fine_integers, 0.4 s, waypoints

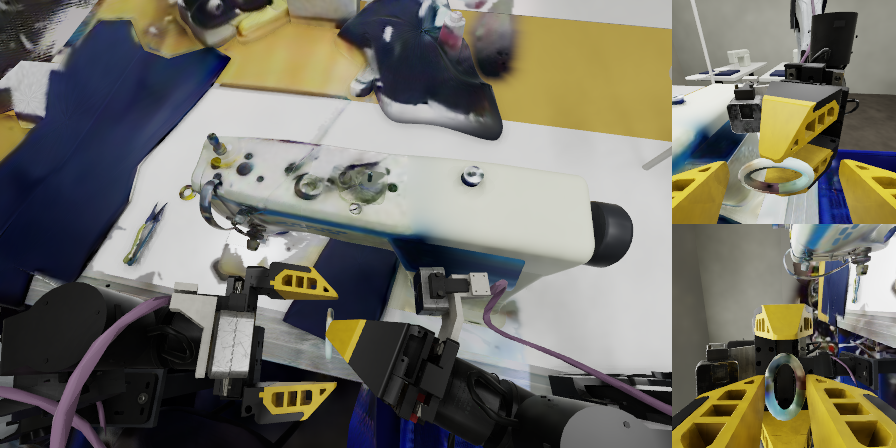R 76 12 255, 44 90 -2, -1 -2 -100, 27. L 73 27 254, -2 -100 -1, -100 2 0, 73. Camera 56 4 563, 39 4 -92, 0 -100 -4
7595,1204,25457,-15605,3575,-3563,2682,7340,2725,25406,12002,-12250,11949,7289

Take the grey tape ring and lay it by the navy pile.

7576,1117,25289,-15718,3552,-3597,1616,7340,2725,25406,12002,-12250,11949,7386
